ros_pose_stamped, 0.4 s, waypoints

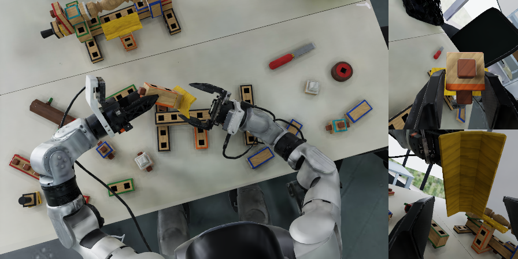R 320 6 159, 39 84 36, 75 -52 40, 64. L 338 79 214, 35 -93 -11, -60 -31 74, 31. Camera 146 32 834, 16 -4 -99, -22 -98 0
right_pose: {position: {x: 0.3196, y: 0.0056, z: 0.1594}, orientation: {x: -0.396, y: -0.401, z: -0.778, w: 0.278}}
right_gripper: {position: 0.0637}
left_pose: {position: {x: 0.3380, y: 0.0788, z: 0.2143}, orientation: {x: 0.731, y: -0.141, z: 0.347, w: 0.571}}
left_gripper: {position: 0.0313}

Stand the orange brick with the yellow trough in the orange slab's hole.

right_pose: {position: {x: 0.3283, y: 0.0231, z: 0.1673}, orientation: {x: -0.396, y: -0.401, z: -0.778, w: 0.277}}
right_gripper: {position: 0.0639}
left_pose: {position: {x: 0.3380, y: 0.0787, z: 0.2144}, orientation: {x: 0.731, y: -0.141, z: 0.346, w: 0.571}}
left_gripper: {position: 0.0000}
